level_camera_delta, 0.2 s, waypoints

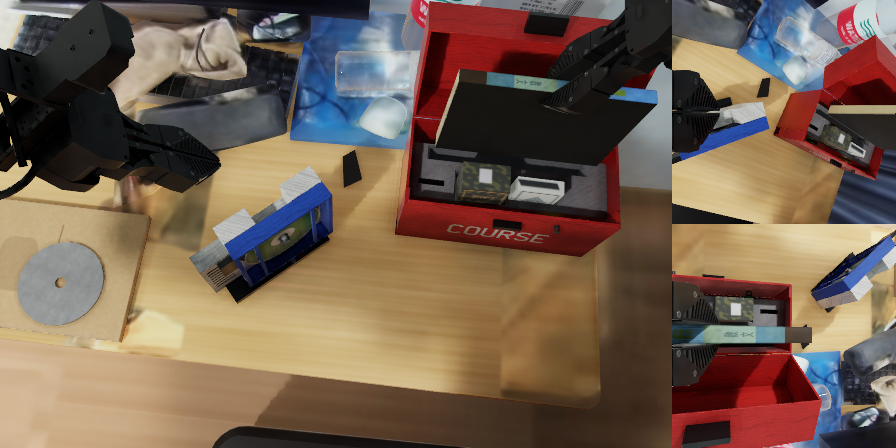R 240 557 347, -35 94 5, 13 -1 99, 17. L -139 561 261, 53 83 18, 33 0 -95, 2. Camera 835, 0 94 33, 100 0 0

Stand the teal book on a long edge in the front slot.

R499507501500499499483 L500500500500500500499
